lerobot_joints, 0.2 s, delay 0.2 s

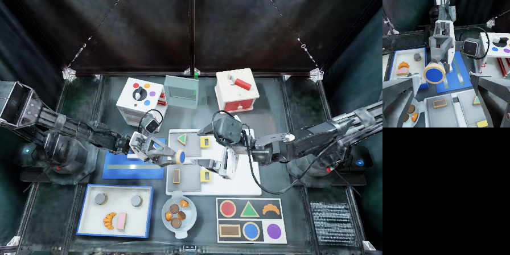R joints 20 -16 22 -51 36 60, -54 -23 328, 17 86 -48, 98 -19 0, 61. L joints -1 2 55 11 -78 -99, -63 41 274, -20 -92 33, -12 -31 -94, 36. Camera -255 -14 878, 42 1 -91, 1 -100 -1
{"right_j1.pos": 19.8, "right_j2.pos": -16.0, "right_j3.pos": 21.6, "right_j4.pos": -50.7, "right_j5.pos": 36.1, "right_j6.pos": 60.5, "right_grip.pos": 99, "left_j1.pos": -1.2, "left_j2.pos": 2.2, "left_j3.pos": 55.4, "left_j4.pos": 10.9, "left_j5.pos": -78.0, "left_j6.pos": -98.5, "left_grip.pos": 59}

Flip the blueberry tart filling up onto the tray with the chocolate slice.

{"right_j1.pos": 19.8, "right_j2.pos": -16.0, "right_j3.pos": 21.6, "right_j4.pos": -50.7, "right_j5.pos": 36.1, "right_j6.pos": 60.5, "right_grip.pos": 99, "left_j1.pos": 1.3, "left_j2.pos": 5.8, "left_j3.pos": 56.1, "left_j4.pos": 11.2, "left_j5.pos": -89.5, "left_j6.pos": -96.4, "left_grip.pos": 40}
